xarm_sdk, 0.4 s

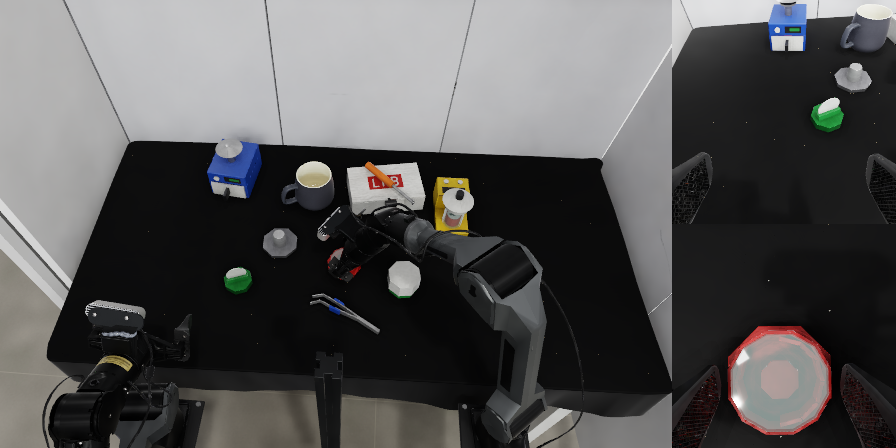R 332 -25 25, 24 34 -91, 82 -58 0, 75. L 112 287 185, 85 -6 -52, -9 -100 -3, 100. Camera -243 -19 961, 58 1 -81, 2 -100 0
right.set_servo_cartesian([332.3, -25.0, 25.3, -179.9, -24.7, 54.7])
right.set_gripper_position(642)
left.set_servo_cartesian([111.8, 287.4, 185.0, -176.6, -58.9, -8.3])
left.set_gripper_position(850)

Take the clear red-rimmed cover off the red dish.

right.set_servo_cartesian([332.6, -24.0, 23.0, -179.9, -24.6, 54.7])
right.set_gripper_position(624)
